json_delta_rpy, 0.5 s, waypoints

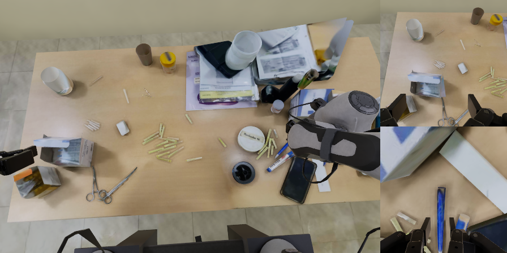R 412 -422 44, -1 0 -100, -75 -66 1, 32. L 347 364 388, 49 -1 -87, 0 -100 1, 88. Camera 235 -11 839, 31 -2 -95, -6 -100 0

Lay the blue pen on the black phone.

{"right": {"position": {"x": 4.4, "y": -4.3, "z": -34.5}, "rotation": {"roll": 0.2, "pitch": -0.6, "yaw": -1.0}}}
